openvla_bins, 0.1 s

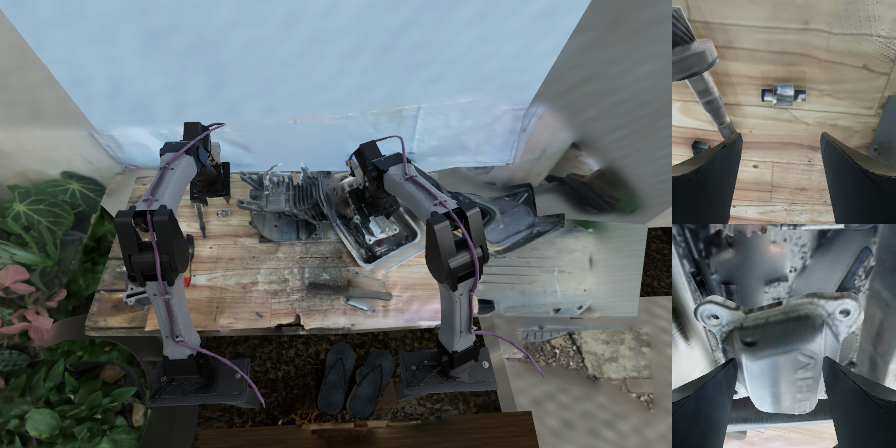R 111 -12 998, -7 32 94, 90 -39 20, 63. L -342 -70 1012, -4 21 98, 99 -9 6, 58. Camera 925, 0 -51 -86

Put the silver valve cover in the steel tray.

128 130 130 128 128 128 95 128 128 128 128 128 128 173
